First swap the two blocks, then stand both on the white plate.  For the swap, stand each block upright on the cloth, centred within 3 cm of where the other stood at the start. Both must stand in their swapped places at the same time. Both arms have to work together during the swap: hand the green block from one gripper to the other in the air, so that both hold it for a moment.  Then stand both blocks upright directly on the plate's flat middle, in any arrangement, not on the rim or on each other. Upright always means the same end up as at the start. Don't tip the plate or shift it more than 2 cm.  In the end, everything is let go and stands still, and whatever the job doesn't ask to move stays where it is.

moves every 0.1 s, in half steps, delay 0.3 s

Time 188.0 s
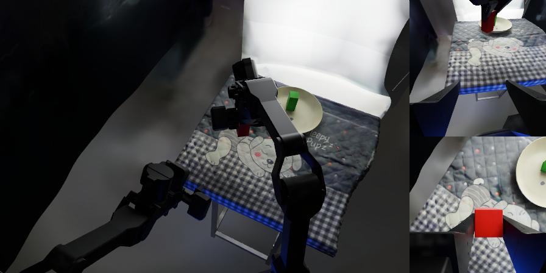C555 R525712408497593536599499511028 L489712363545555570584499447071

R663560575500528500490
R612542544502520499490
R546518516500508500490
R506502504
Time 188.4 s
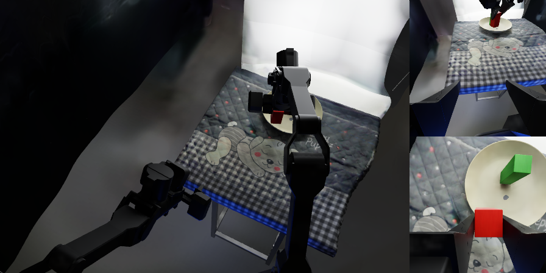C555 R556723427504593536599499490028 L489712363545555570584499447071

hold
hold
hold
hold
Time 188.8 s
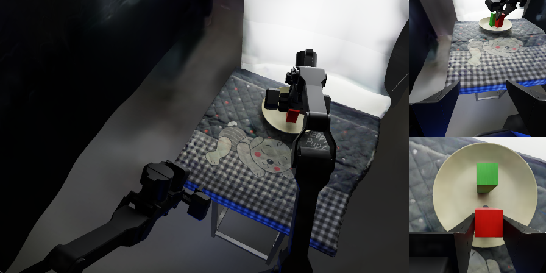C555 R566727431507593535599499484028 L489712363545555570584499447071

R501502502
R499506504
R500508506
R500508506
R500506506
R499506504
R500506506
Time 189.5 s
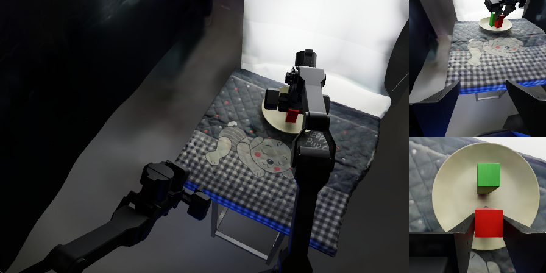C555 R566727432506593535599499484028 L489712363545555570584499447071

R500506506
R503506508
R502508506
R500506506
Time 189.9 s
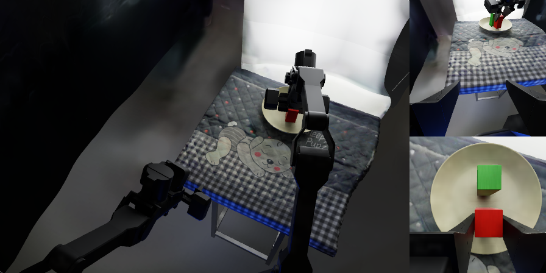C555 R566729433506593535599499484028 L489712363545555570584499447071

R501506504
R501506504
R500508500
R500510500
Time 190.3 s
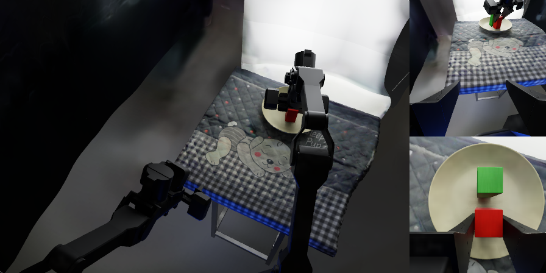C555 R566730434506593535599499484028 L489712363545555570584499447071

R500512500
R500510500
R500500500
hold
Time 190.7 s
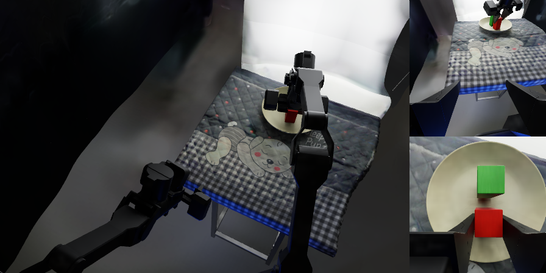C555 R566731435506593536599499484028 L489712363545555570584499447071

hold
hold
hold
R500502500500500500540
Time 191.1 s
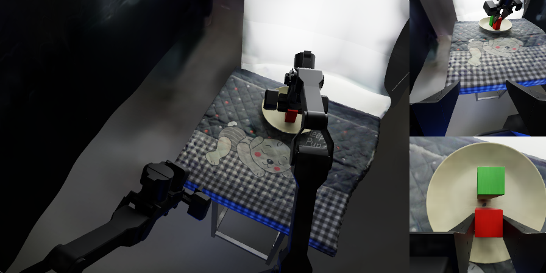C555 R566731435506593536599499484028 L489712363545555570584499447071

R500502500500500500540
R499500498500500500535
R500496500500500500514
R499470496
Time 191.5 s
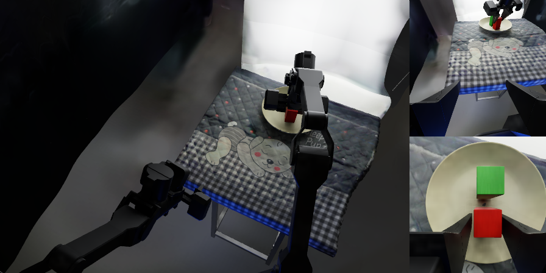C555 R566732435506593535599499484048 L489712363545555570584499447071

R497444491
R497430478
R497426472
R493430462
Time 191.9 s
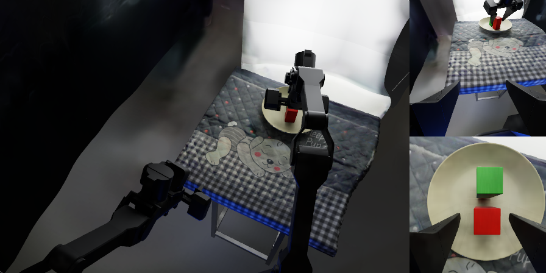C555 R566729434506593535599499484072 L489712363545555570584499447071

R492430458
R493460475
R499486492
hold
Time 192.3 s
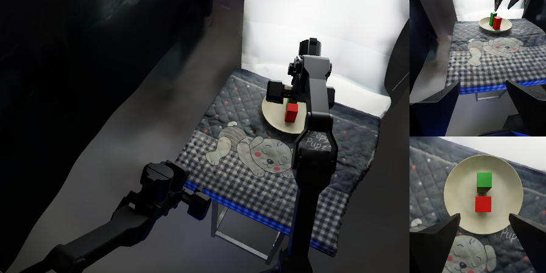C555 R565714428506593535599499484072 L489712363545555570584499447071

hold
hold
hold
hold
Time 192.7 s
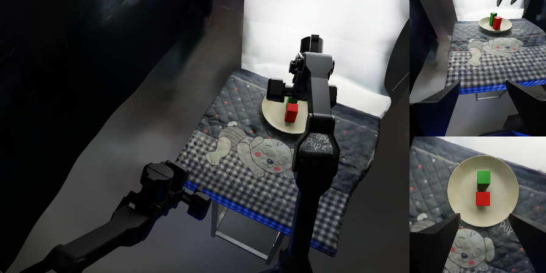C555 R565711426506593535599499484072 L489712363545555570584499447071

hold
hold
hold
hold
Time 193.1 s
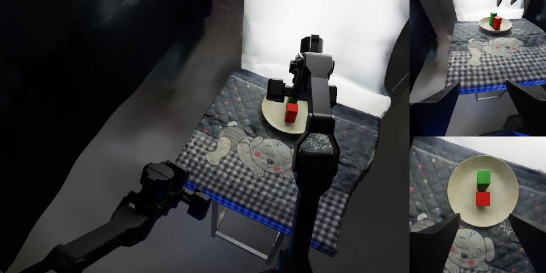C555 R565711426506593535599499484072 L489712363545555570584499447071

hold
hold
hold
hold
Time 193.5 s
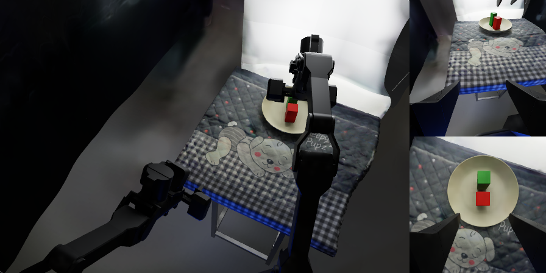C555 R565711426506593535599499484072 L489712363545555570584499447071

hold
hold
hold
hold
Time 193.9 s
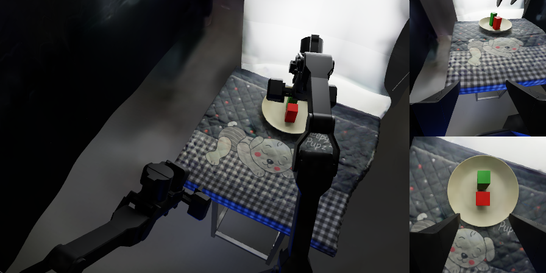C555 R565711426506593535599499484072 L489712363545555570584499447071

done
